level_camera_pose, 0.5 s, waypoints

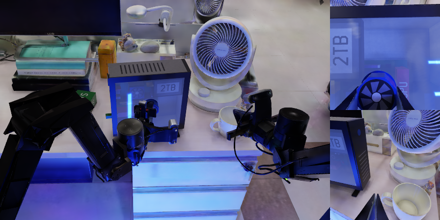R 225 523 634, -44 18 88, 89 -1 45, 0. L -13 568 686, 24 0 97, 0 100 0, 44. Camera 699, 3 64 77, 100 -5 0
R556631408456518588589499545000 L497642422524500597500600500044

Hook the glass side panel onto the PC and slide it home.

R556631409455517588589500546000 L498642422523499597501600501000
